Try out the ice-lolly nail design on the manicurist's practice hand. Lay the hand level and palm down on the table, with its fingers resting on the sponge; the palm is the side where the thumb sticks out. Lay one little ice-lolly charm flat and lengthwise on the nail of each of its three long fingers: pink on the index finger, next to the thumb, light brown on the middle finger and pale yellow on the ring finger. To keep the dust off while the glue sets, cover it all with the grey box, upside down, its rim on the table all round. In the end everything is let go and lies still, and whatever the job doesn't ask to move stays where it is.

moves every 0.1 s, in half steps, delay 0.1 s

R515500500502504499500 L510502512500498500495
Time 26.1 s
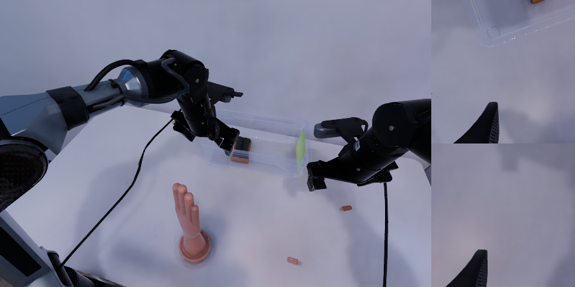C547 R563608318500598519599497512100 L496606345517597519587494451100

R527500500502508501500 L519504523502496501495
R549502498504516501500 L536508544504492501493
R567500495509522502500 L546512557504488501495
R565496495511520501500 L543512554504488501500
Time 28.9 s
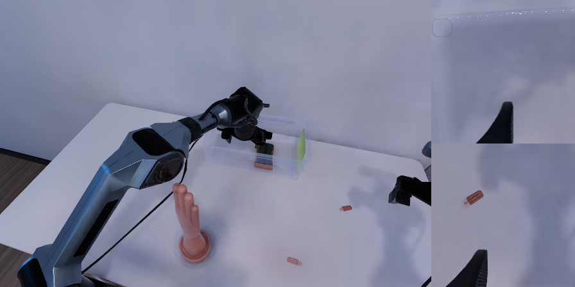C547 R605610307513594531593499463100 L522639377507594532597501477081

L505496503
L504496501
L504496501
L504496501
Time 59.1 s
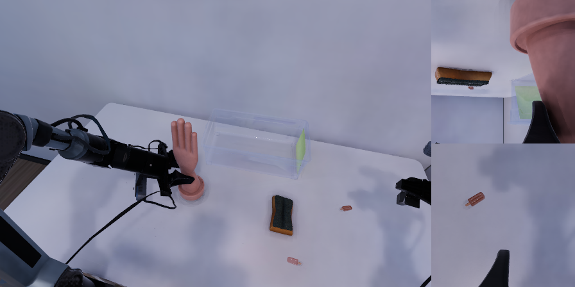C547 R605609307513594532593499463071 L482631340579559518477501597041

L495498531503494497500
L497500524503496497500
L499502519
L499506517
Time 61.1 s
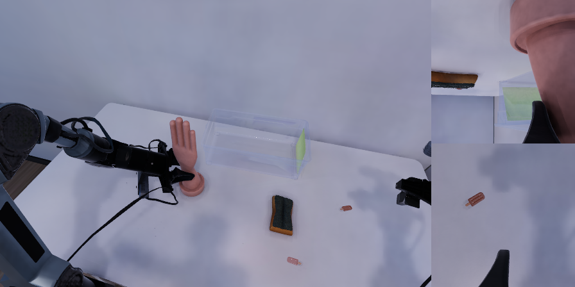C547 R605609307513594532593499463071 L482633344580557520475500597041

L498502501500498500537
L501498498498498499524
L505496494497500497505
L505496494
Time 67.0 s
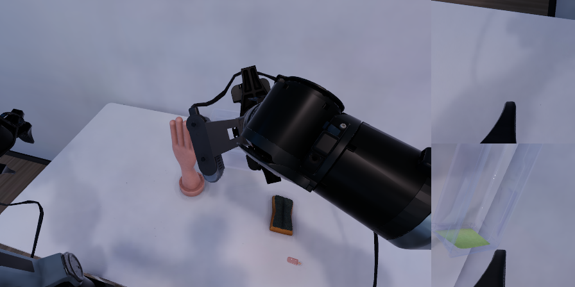C547 R512569323503565576469429563076 L378610337479594528515475596077

R442550521505478455500
R448564528505480455500
R465552523504486465500
R463552523504486465500
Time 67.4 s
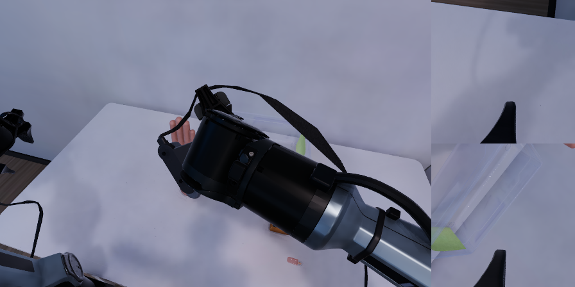C547 R504578327508563577446438557076 L378610337479594528515475596077

R455554524504484465500
R462546520504486470500
R460554518503484468500
R458560519504482465500
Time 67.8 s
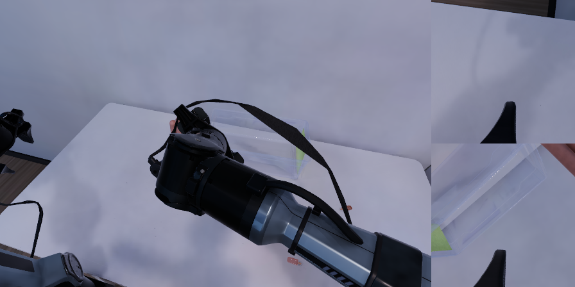C547 R498586330512561578433447552076 L378610337479594528515475596077

R463548515506484471500
R460556514505482467500
R458562514504480465500
R464552511504484470500
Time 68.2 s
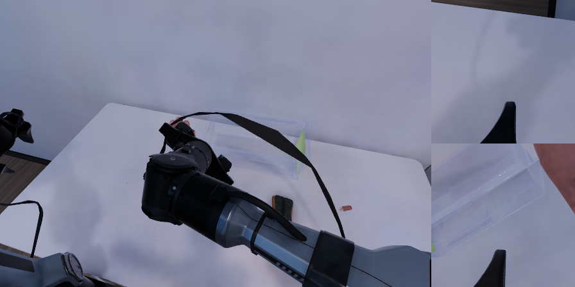C547 R492595332514558580421458544076 L378610337479594528515475596077

R463558509503482468500
R461564509504480465500
R467554508504482472500
R464560506504482470500
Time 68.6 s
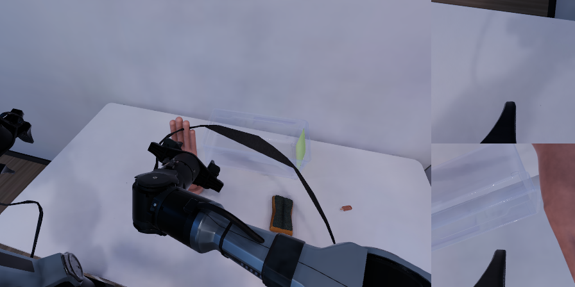C547 R486606334515556582411472535076 L378610337479594528515475596077

R466560504504482470500
R468556503504482470500
R473552500504484472500
R477542500503486476500
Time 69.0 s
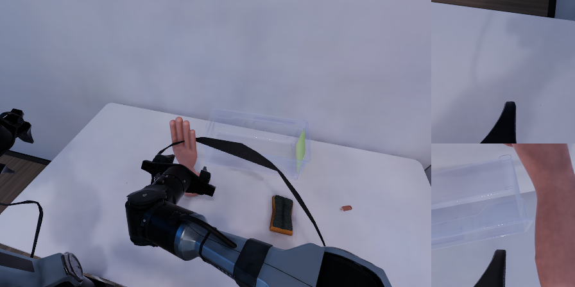C547 R482615335514554583405484526076 L378610337479594528515475596077

R481534499504488480500
R484528501504490484500
R487524500504492486500
R489520499503494489500
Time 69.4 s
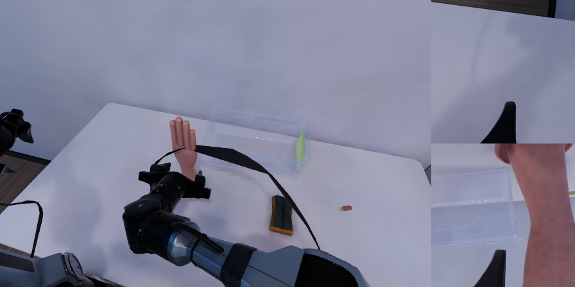C547 R479620335514552584403492521076 L378610337479594528515475596077

R489518497503494489500
R489518497503494489500
R489518497503492489500
R491516498503494489500
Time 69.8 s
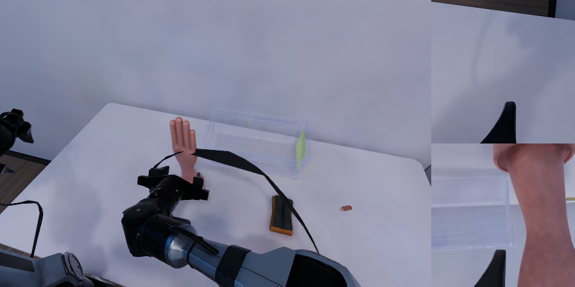C547 R478623335514552584402495519076 L378610337479594528515475596077

R493512498503496491500
R495508497504496493500
R497504497504498493500
R499504498503498495500
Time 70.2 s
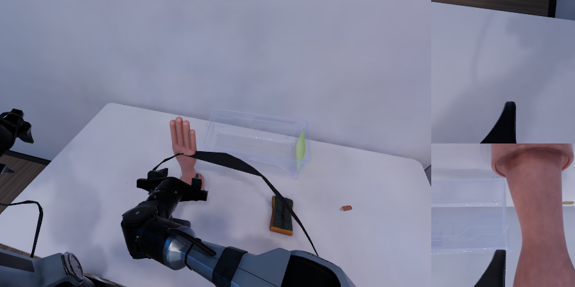C547 R477624335513551585402497517076 L378610337479594528515475596077

R499504498
R499504498503498495500
R499504498
R501506498
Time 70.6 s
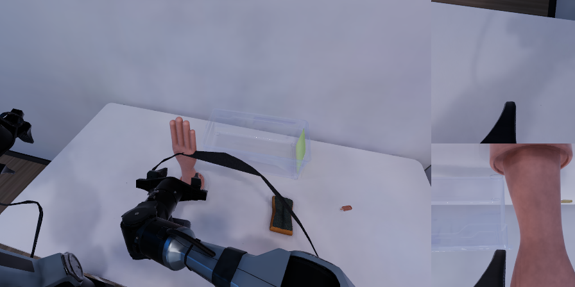C547 R477623335513550586401498516076 L378610337479594528515475596077

R503506497
R504504499
hold
hold
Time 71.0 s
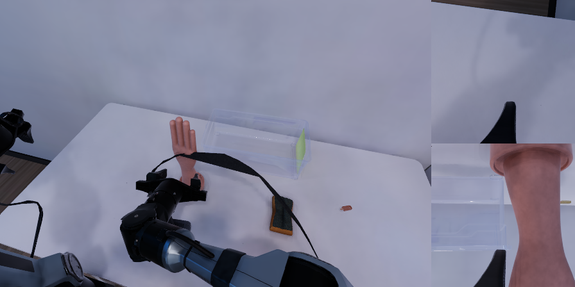C547 R477624335513550586401499516076 L378610337479594528515475596077

hold
R506504507
R509506516
R513514531500498500500
R512518542500494500500
R511516536500494500500
